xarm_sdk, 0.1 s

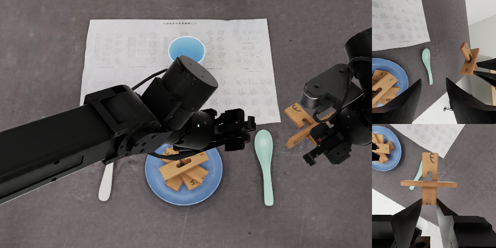R 238 -247 157, 12 10 -99, 53 -84 -2, 27. L 256 -97 137, 19 -66 -73, -19 -75 63, 45. Camera -7 -15 712, 45 -1 -89, -1 -100 1
right.set_servo_cartesian([237.8, -246.7, 156.8, -178.9, -9.0, 32.2])
right.set_gripper_position(262)
left.set_servo_cartesian([256.2, -96.6, 136.8, 139.0, -15.5, -1.3])
left.set_gripper_position(438)

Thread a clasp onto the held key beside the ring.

right.set_servo_cartesian([238.7, -248.0, 157.6, -179.7, -10.7, 19.0])
right.set_gripper_position(0)
left.set_servo_cartesian([257.6, -79.0, 129.1, 146.6, 2.9, 21.1])
left.set_gripper_position(447)
